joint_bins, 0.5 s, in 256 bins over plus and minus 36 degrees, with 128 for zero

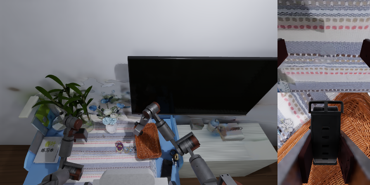R joints 156 -97 -124 -67 37 113 -10, 510 -42 138, 12 17 -98, 82 -58 0, 22. L joints -115 -86 104 -109 -12 132 -18, 463 432 86, -1 0 -100, -2 -100 0, 84. Camera -51 -37 1222, 67 -1 -75, -2 -100 -1

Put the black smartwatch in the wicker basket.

113 148 141 132 120 116 97 54 128 128 128 128 128 128 128 255
